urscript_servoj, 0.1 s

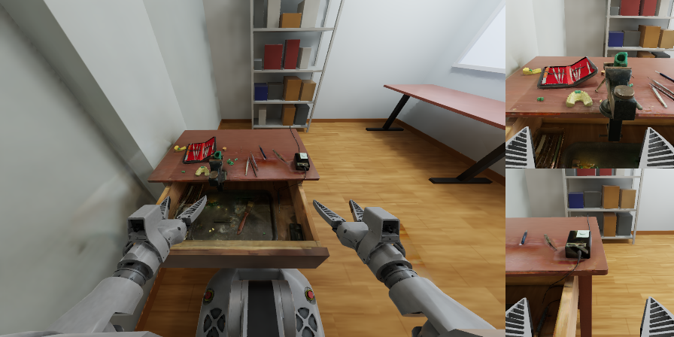R joints -127 3 8 -163 5 -17 5, 346 -261 79, 93 -1 -36, -1 -100 0, 119. L joints 127 -4 -9 -164 -6 16 -6, 352 259 98, 95 0 -33, 0 -100 1, 119. Base. Camera 54 24 512, 74 0 -67, 0 -100 -1
servoj([-2.2129, 0.0605, 0.1331, -2.8410, 0.0820, -0.3003, 0.0902]) # right
rq_move(3) # right
servoj([2.2143, -0.0653, -0.1490, -2.8579, -0.1094, 0.2783, -0.1075]) # left
rq_move(3) # left
set_base([0.000, 0.000, 0.0000])

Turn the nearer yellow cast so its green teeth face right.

set_base([0.002, -0.001, -0.0004])
